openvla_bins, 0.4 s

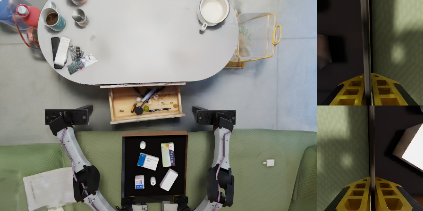R 90 505 1159, -32 -7 95, -1 -100 -7, 4. L -139 507 1154, 18 -7 98, 1 100 7, 4. Camera 1101, 7 8 -99

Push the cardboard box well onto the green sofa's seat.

127 127 128 131 125 127 108 128 128 129 127 128 129 107
